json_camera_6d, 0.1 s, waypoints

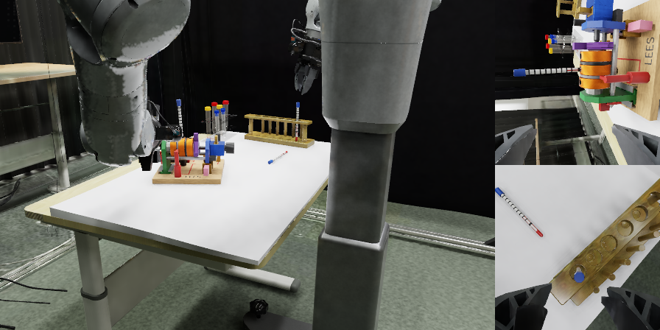R 177 -244 1342, -27 94 23, -26 -30 92, 45. L -204 -70 932, 3 -7 100, 1 100 7, 59. Camera 389, 0 -95 -32
{"right": {"position": [0.177, -0.244, 1.342], "rotation": [-0.927, -0.184, -0.326, -0.263, -0.299, 0.917], "gripper": 0.045}, "left": {"position": [-0.204, -0.070, 0.932], "rotation": [1.000, -0.009, -0.028, 0.011, 0.998, 0.066], "gripper": 0.059}}

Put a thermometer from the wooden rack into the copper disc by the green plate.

{"right": {"position": [0.172, -0.235, 1.345], "rotation": [-0.927, -0.183, -0.326, -0.262, -0.304, 0.916], "gripper": 0.040}, "left": {"position": [-0.205, -0.070, 0.931], "rotation": [0.999, -0.012, -0.033, 0.014, 0.998, 0.067], "gripper": 0.060}}
